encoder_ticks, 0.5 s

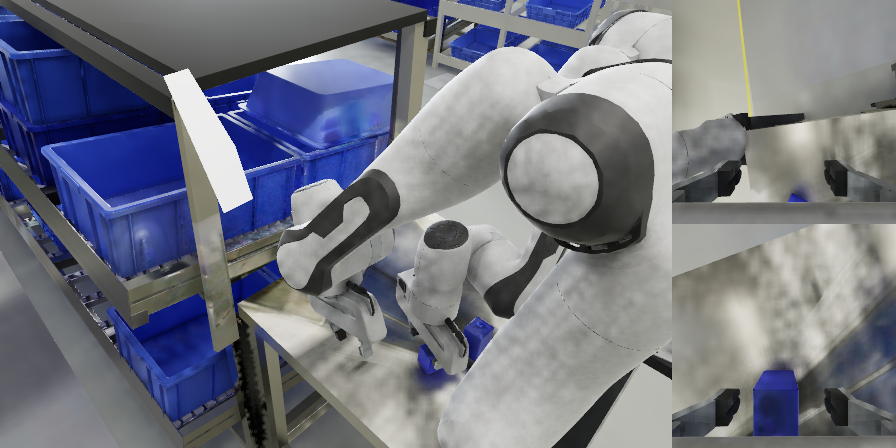R joints 56 21 6 -137 -6 158 43, 226 147 60, 0 0 -100, 94 -34 0, 72. L joints 7 -14 -9 -160 1 121 -37, 279 300 155, -42 7 -90, 89 -16 -43, 72. Camera -106 695 843, 58 -54 -61, -68 -73 0
2685,2290,2121,492,1978,3844,2535,72,2131,1887,1941,230,2064,3420,1623,72

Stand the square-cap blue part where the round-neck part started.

2690,2309,2103,375,1963,4141,2540,72,2131,1887,1941,230,2064,3420,1623,72
